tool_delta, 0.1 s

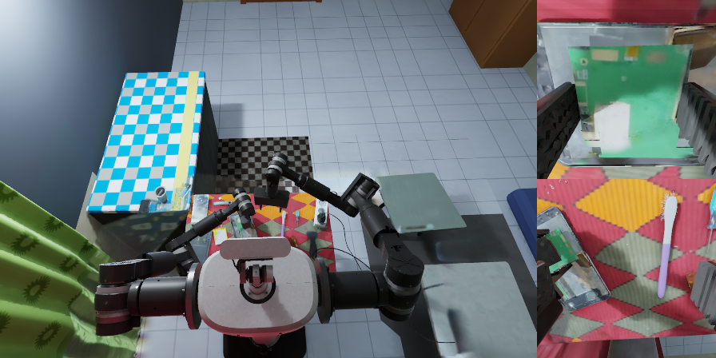R 14 1262 582, -2 100 0, 99 2 -12, 80. L -113 1397 579, 2 100 0, 30 -1 -95, 56. Camera 1426, 0 86 50, 100 0 0

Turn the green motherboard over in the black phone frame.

R500499500500500500500 L500500502500500500459
